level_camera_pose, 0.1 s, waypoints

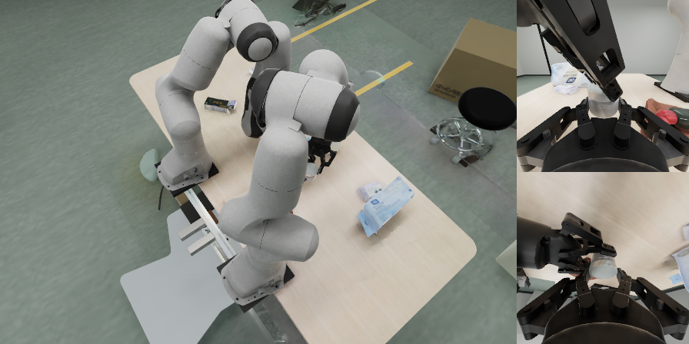R 198 992 629, -25 82 -51, 90 0 -44, 54. L 196 1033 627, 59 14 -80, -81 0 -59, 53. Camera 1094, 0 85 52, 100 0 0
R550748407475582449590500456054 L549758407559514420419500441053

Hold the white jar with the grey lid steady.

R548743400475582448590500456015 L549759407559514420419500441013
